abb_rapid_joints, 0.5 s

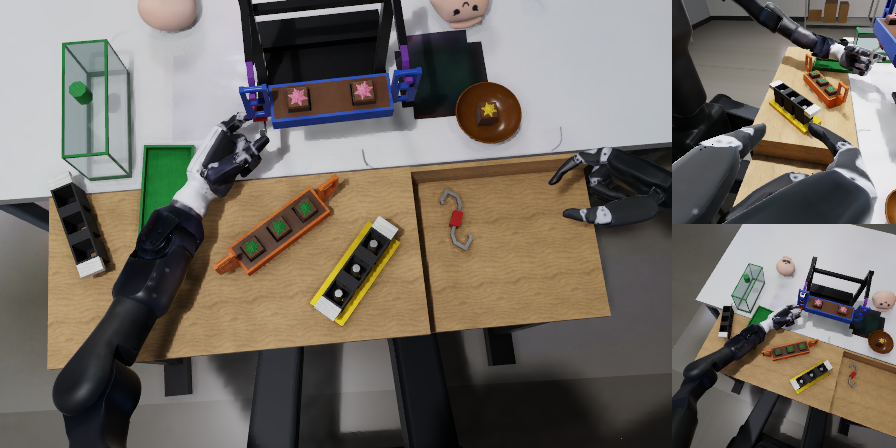R joints -52 -74 64 10 68 -7 33, 424 -279 230, -22 92 -33, 97 22 -5, 36, tips -3 93 169, -5 146 186, -15 93 120, -33 96 122, -55 97 120. L joints -44 28 -50 40 -80 -13 -12, 583 102 129, 12 -89 43, 97 1 -24, 33, tips -1 108 159, 0 164 168, 8 104 106, 27 105 107, 46 109 109. Camera 223 20 1014, 23 -2 -97, -7 -100 0
T_ROB_R: MoveAbsJ [-51.7,-74.3,64.2,9.9,68.2,-7.0,33.1], vmax, fine, tool0;
T_ROB_R: g_MoveTo 35.6;
T_ROB_R: Set_thumb [-3.5,92.8,168.8];
T_ROB_R: Set_index [-4.6,146.3,185.9];
T_ROB_R: Set_middle [-15.5,92.9,119.9];
T_ROB_R: Set_ring [-33.3,95.6,122.2];
T_ROB_R: Set_little [-54.7,96.6,119.5];
T_ROB_L: MoveAbsJ [-44.3,28.0,-49.9,39.9,-79.6,-13.2,-12.1], vmax, fine, tool0;
T_ROB_L: g_MoveTo 33.3;
T_ROB_L: Set_thumb [-0.8,107.9,159.1];
T_ROB_L: Set_index [-0.5,164.1,167.7];
T_ROB_L: Set_middle [8.4,103.6,106.1];
T_ROB_L: Set_ring [27.1,104.8,106.8];
T_ROB_L: Set_little [45.7,109.1,109.4];

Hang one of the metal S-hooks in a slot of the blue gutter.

T_ROB_R: g_MoveTo 41.2;
T_ROB_R: Set_thumb [-3.5,93.0,168.7];
T_ROB_R: Set_index [-4.6,145.5,185.8];
T_ROB_R: Set_middle [-15.5,93.0,119.8];
T_ROB_L: MoveAbsJ [-42.9,30.5,-49.9,29.9,-79.9,-9.7,-1.3], vmax, fine, tool0;
T_ROB_L: g_MoveTo 0.0;
T_ROB_L: Set_thumb [-0.8,107.4,159.3];
